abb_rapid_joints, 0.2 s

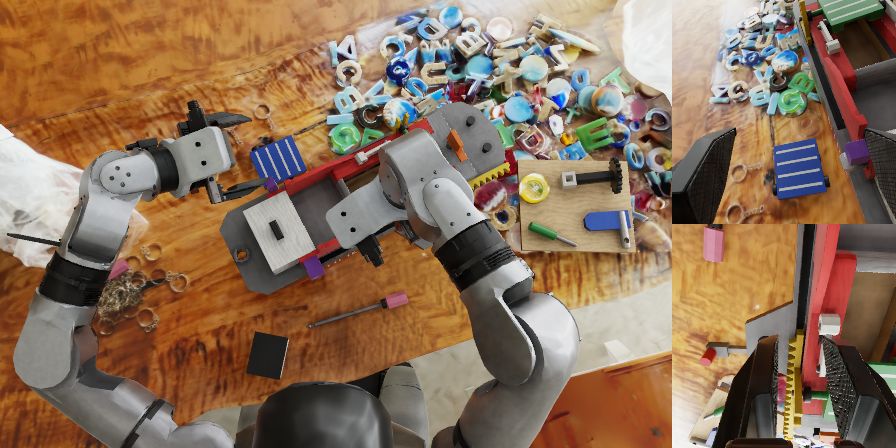R joints -145 -40 130 21 58 1 82, 295 -72 136, -3 -2 -100, 85 52 -3, 23. L joints -94 78 -64 12 -60 21 -56, 362 107 165, 41 -76 -50, -91 -32 -27, 70. Camera 117 -2 846, 23 1 -97, 4 -100 0
T_ROB_R: MoveAbsJ [-144.7,-40.0,130.0,21.0,57.8,1.1,82.3], vmax, fine, tool0;
T_ROB_R: g_MoveTo 22.7;
T_ROB_L: MoveAbsJ [-93.7,77.5,-64.4,11.7,-60.5,21.2,-55.9], vmax, fine, tool0;
T_ROB_L: g_MoveTo 69.9;

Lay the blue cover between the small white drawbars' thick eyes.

T_ROB_R: MoveAbsJ [-146.0,-40.2,130.6,15.8,58.6,4.6,79.8], vmax, fine, tool0;
T_ROB_R: g_MoveTo 23.6;
T_ROB_L: MoveAbsJ [-97.5,72.8,-65.4,19.5,-56.5,24.1,-60.2], vmax, fine, tool0;
